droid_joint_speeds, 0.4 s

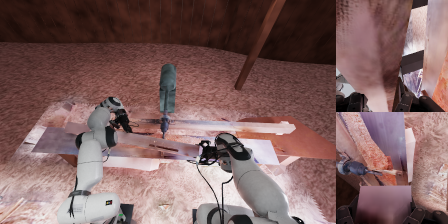R joints -2 -29 -5 -168 70 133 30, 374 -203 197, 34 68 -65, -93 15 -32, 77. L joints 13 70 -4 -49 -31 44 -103, 493 258 137, -83 -53 -16, 29 -16 -94, 50. Camera -89 -41 1150, 63 3 -77, 6 -100 1

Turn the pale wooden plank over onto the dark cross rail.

[-0.01, 0.60, -0.45, 0.12, 0.45, -0.85, -1.68, 0.45, 0.04, -1.12, 0.07, -1.18, 0.14, 0.93, 0.76, 0.75]
